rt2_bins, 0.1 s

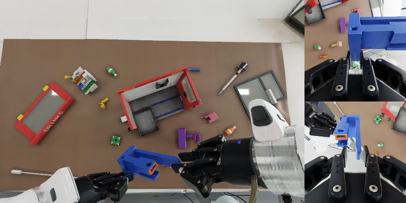R 370 -52 505, -17 62 -77, 56 -58 -59, 32. L 312 81 400, 9 -67 -74, -6 -74 67, 20. Camera 451 20 890, 14 -2 -99, 0 -100 2

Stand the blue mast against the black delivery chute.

0 127 129 126 128 128 128 163 128 128 128 128 128 128 255
